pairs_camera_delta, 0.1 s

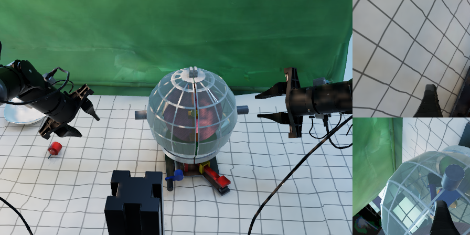R 193 -24 854, -68 9 72, 5 100 -7, 35. L -210 12 899, 37 38 85, 70 -72 1, 47. Camera 718, 0 -77 -64

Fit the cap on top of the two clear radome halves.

R: rotation rx=-0.1 ry=+0.0 rz=+0.1 grip=+1 | L: position x=-40 y=+12 z=+20 rotation rx=+4.4 ry=+2.0 rz=+21.5 grip=+1
